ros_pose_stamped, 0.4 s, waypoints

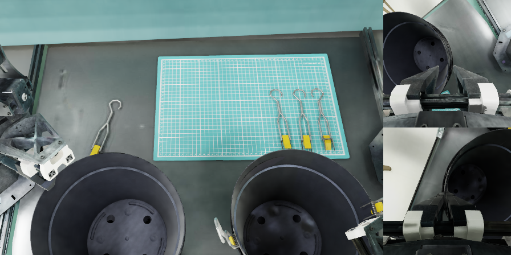R -251 -200 201, -3 42 -91, 91 39 14, 1. L -98 255 255, -36 -2 -93, 49 84 -21, 27. Camera -275 16 767, 45 1 -89, -1 -100 -2
right_pose: {position: {x: -0.2506, y: -0.2002, z: 0.2012}, orientation: {x: -0.525, y: -0.823, z: -0.171, w: 0.130}}
right_gripper: {position: 0.0014}
left_pose: {position: {x: -0.0976, y: 0.2547, z: 0.2555}, orientation: {x: -0.273, y: -0.944, z: 0.060, w: 0.173}}
left_gripper: {position: 0.0273}

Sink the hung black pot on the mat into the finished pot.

right_pose: {position: {x: -0.2480, y: -0.2008, z: 0.1910}, orientation: {x: -0.523, y: -0.826, z: -0.174, w: 0.117}}
right_gripper: {position: 0.0000}
left_pose: {position: {x: -0.0976, y: 0.2546, z: 0.2555}, orientation: {x: -0.273, y: -0.944, z: 0.060, w: 0.173}}
left_gripper: {position: 0.0282}
